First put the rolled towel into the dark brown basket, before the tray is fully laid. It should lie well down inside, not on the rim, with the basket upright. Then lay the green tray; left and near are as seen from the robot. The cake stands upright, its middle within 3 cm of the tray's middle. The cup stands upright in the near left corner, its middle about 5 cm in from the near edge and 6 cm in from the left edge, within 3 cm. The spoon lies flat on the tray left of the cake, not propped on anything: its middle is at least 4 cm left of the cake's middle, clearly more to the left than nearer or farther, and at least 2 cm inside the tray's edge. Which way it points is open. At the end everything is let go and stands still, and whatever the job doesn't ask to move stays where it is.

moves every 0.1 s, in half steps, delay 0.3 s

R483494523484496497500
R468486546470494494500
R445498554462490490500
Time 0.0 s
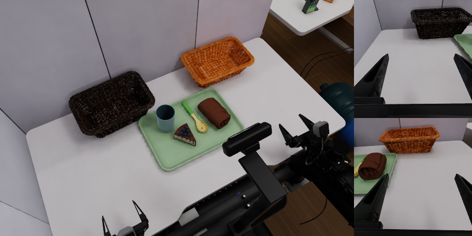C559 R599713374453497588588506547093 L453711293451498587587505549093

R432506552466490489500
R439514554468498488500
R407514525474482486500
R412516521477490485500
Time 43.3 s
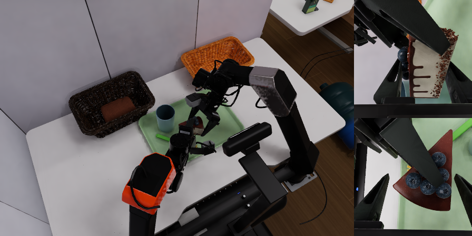C559 R514722369449565444452532581078 L511720374535523591509596472050

R502500499500500500460
R502502499500500500460
R500498500500500500460
R500500500500500500460
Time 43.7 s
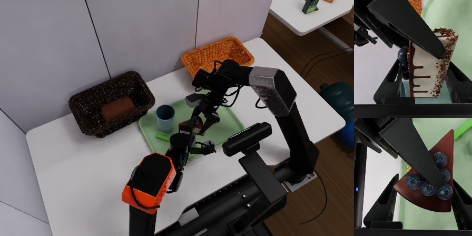C559 R514722369449565444452532581063 L511720374535523591509596472050

hold
hold
hold
hold
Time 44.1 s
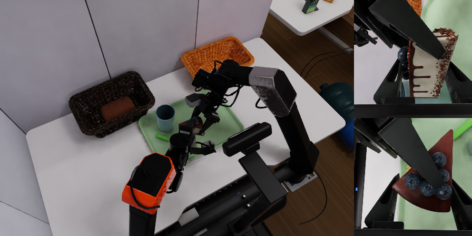C559 R514722369449565444452532581061 L511720374535523591509596472050

L500500500500500500526
L500500500500500500526
L500500500500500500522
L500502500498500501505
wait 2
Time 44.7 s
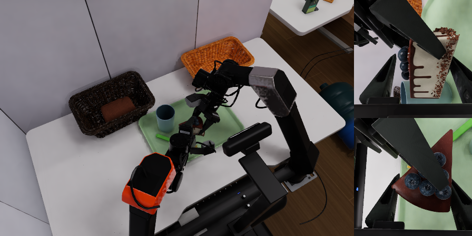C559 R514722369449565444452532581061 L511720374535523591509596472075

hold
L493496481
L487492469
L485486465
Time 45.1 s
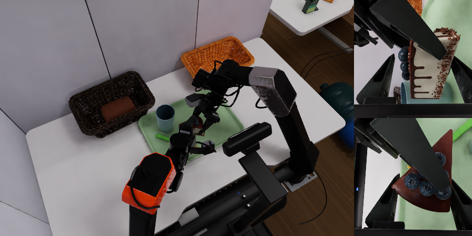C559 R514722369449565444452532581061 L511720374535523591509596472076

L489484470
L491486476
L492490479
L494490483
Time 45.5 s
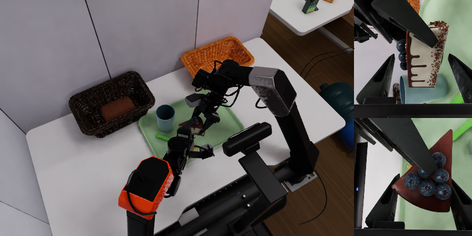C559 R514722369449565444452532581061 L508719369535524590508595471076

L494490483
L494492483
L496492484
L498494488
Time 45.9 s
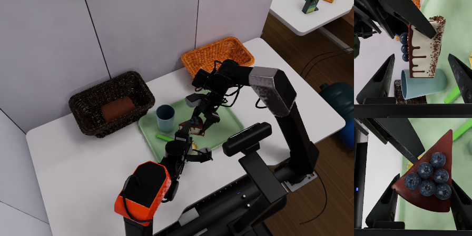C559 R514722369449565444452532581060 L507718366535524591508595471076

L500494494
L499498496
hold
hold
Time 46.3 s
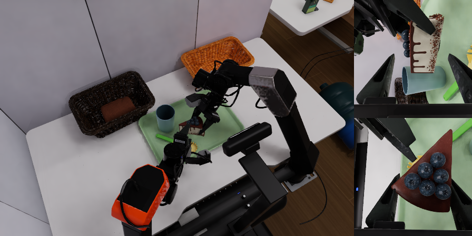C559 R514722369449565444452532581060 L506717364535524591508596472076

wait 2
R500514517512500504490 L489496506491498488517
R500526536526502508490 L478494515482494475517
R503534544531502510490 L466488523481492471509
R504532547532504512490 L465484521481492471500
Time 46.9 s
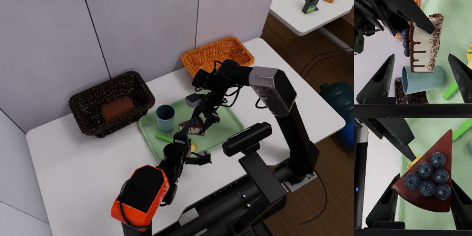C559 R514723370448566446451529582060 L506718363536526590511594469083

R508544544529504509490 L464488519480490473500
R509556537524504506490 L466486519482490475500
R508544523516502503490 L478488515489494483500
R508528510506502500490 L476492515487494481500
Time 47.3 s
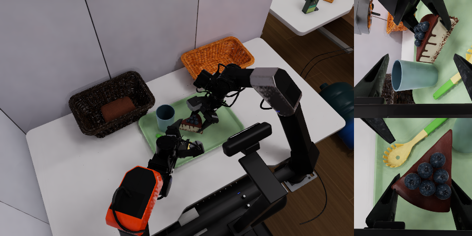C559 R513731378443573462451507587060 L501717367537532587532584456092

R503518503 L474494516480492475500
R501512504 L466490519478488474500
R503512503 L466488519478488474500
R501508504 L466488519477488472500
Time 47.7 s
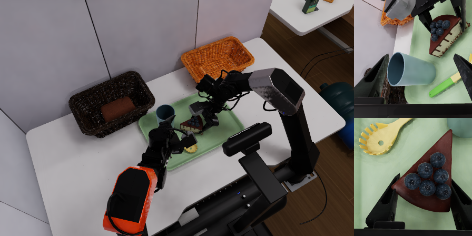C559 R514738381442574467452501588060 L496716369539536585547572448092

R501504504 L466490517479488471500
R501502504500500500533 L466494517478488474500
R501502504500500500533 L468496516478488474500
R502502506500500500526 L470496517478488474500
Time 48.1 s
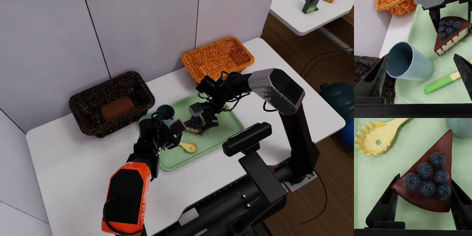C559 R514740380442574467452501588060 L491713372540541582564551442092

R502502506500500500507 L472500517475488473500
R513474502 L478502515479488478500
R525446499 L481504513483490483500
R528422501 L484504510485492482500
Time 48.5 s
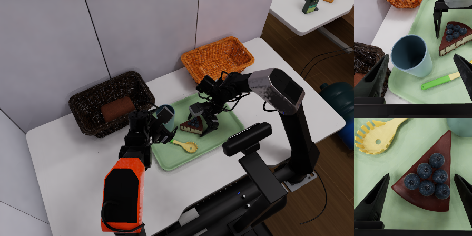C559 R515740381442574468452500588091 L485712374543546578576528441092

R516438503502502506500 L488504507490494489500
R528448494 L488504507490494489500
R546454487 L489502506486494484500
R557446486 L486502509486492484500
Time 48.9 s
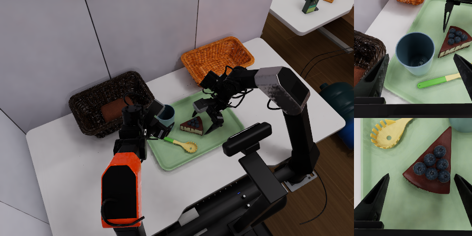C559 R519731381443575467452502588091 L482711376543548576582514444092

R541454489 L488504507490494489500
R535462490 L495506504494498496500
R534470488 L499506503
R534474488 L499504503
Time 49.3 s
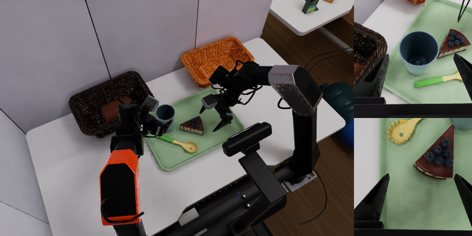C559 R527723379442575467452501588091 L481711377545550574585502447092

R526474490 L500504500
R521478492 L500504500
R517482494
R517486494
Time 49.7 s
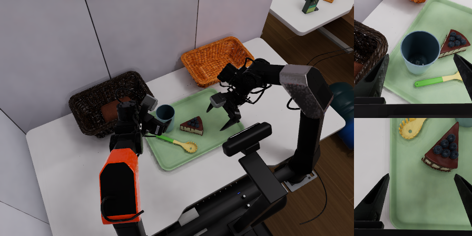C559 R533720377442575467452501588091 L480711377545550574585501447092

R515488495
R515488495
R515488495
R511490496
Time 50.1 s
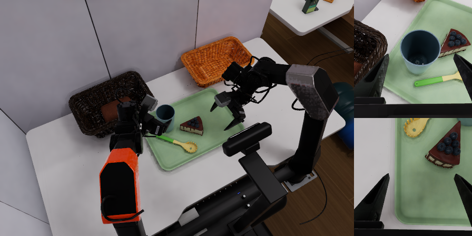C559 R536717376442575468452501588091 L480712377545550574585501447092

R506492498
R502496499
hold
hold
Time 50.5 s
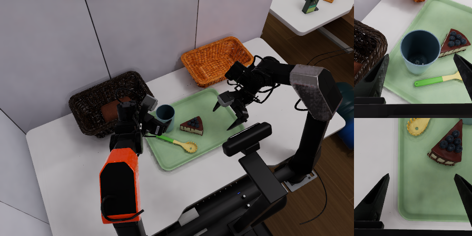C559 R538716375442575468452501588091 L480712377545550574585501447092

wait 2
L507526514
L517550528
L518558527
L523564523
L522556524
